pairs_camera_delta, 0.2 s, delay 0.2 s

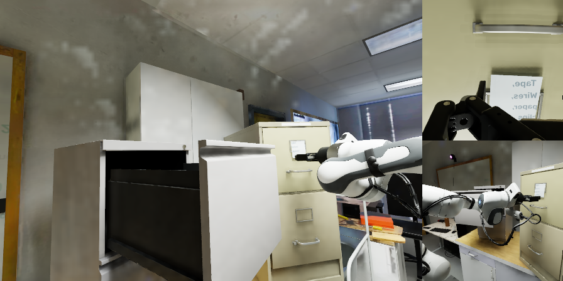R 417 76 812, -19 12 98, -98 2 -19, 88. Camera 73, -4 -100 8

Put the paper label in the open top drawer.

position x=-3 y=-4 z=+36 rotation rx=+1.9 ry=+1.7 rz=-0.5
